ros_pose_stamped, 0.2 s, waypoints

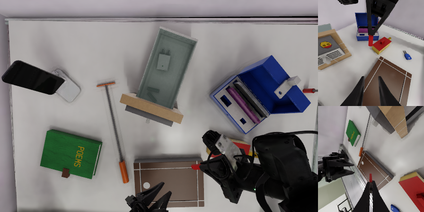R 345 -101 184, -16 67 -72, 44 -61 -66, 6. L 267 4 162, 49 -69 -53, -80 -60 3, 29. Camera 537 8 599, -8 2 -100, 0 -100 -2
right_pose: {position: {x: 0.3455, y: -0.1011, z: 0.1842}, orientation: {x: -0.896, y: -0.242, z: -0.013, w: 0.372}}
right_gripper: {position: 0.0063}
left_pose: {position: {x: 0.2671, y: 0.0043, z: 0.1618}, orientation: {x: 0.787, y: -0.385, z: 0.424, w: 0.229}}
left_gripper: {position: 0.0291}

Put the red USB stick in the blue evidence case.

right_pose: {position: {x: 0.3791, y: -0.1766, z: 0.1652}, orientation: {x: -0.926, y: -0.291, z: -0.038, w: 0.236}}
right_gripper: {position: 0.0000}
left_pose: {position: {x: 0.2597, y: 0.0140, z: 0.1551}, orientation: {x: 0.794, y: -0.389, z: 0.412, w: 0.220}}
left_gripper: {position: 0.0298}
